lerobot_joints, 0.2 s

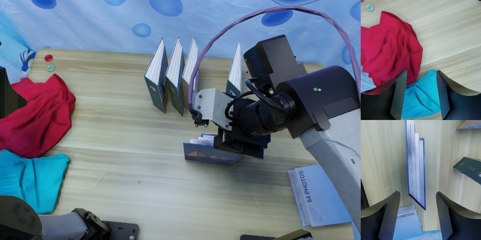R joints 24 81 83 -77 -22 -60, 228 -89 215, 5 44 -90, 100 -5 4, 55. L joints 46 89 94 -76 37 60, 271 400 253, 62 -23 -75, -34 -94 0, 46. Camera 54 -5 730, 37 7 -93, 9 -100 -4
{"right_j1.pos": 24.1, "right_j2.pos": 81.5, "right_j3.pos": 82.6, "right_j4.pos": -77.0, "right_j5.pos": -22.0, "right_j6.pos": -60.5, "right_grip.pos": 63, "left_j1.pos": 46.1, "left_j2.pos": 88.7, "left_j3.pos": 94.0, "left_j4.pos": -76.3, "left_j5.pos": 37.3, "left_j6.pos": 59.9, "left_grip.pos": 52}

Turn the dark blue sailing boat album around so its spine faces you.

{"right_j1.pos": 25.4, "right_j2.pos": 82.3, "right_j3.pos": 81.6, "right_j4.pos": -76.9, "right_j5.pos": -21.4, "right_j6.pos": -59.3, "right_grip.pos": 63, "left_j1.pos": 46.1, "left_j2.pos": 88.7, "left_j3.pos": 94.0, "left_j4.pos": -76.3, "left_j5.pos": 37.3, "left_j6.pos": 59.9, "left_grip.pos": 53}
